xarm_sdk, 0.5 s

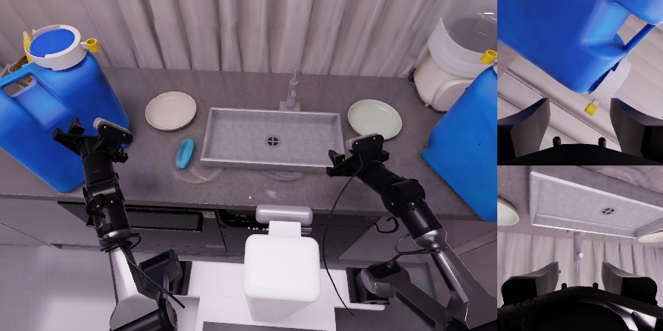R 286 -186 220, 81 31 -50, -35 94 1, 55. L 260 451 325, 85 51 -12, -19 52 83, 62. Camera -155 43 857, 52 3 -85, 4 -100 -1
right.set_servo_cartesian([285.8, -186.3, 220.0, 178.4, 60.3, -160.9])
right.set_gripper_position(546)
left.set_servo_cartesian([260.2, 451.5, 324.5, 98.4, 32.7, 125.2])
left.set_gripper_position(613)

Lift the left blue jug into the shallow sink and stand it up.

right.set_servo_cartesian([297.5, -170.6, 239.0, 178.9, 60.0, -158.0])
right.set_gripper_position(533)
left.set_servo_cartesian([293.3, 553.0, 379.0, 100.1, 4.7, 132.8])
left.set_gripper_position(617)
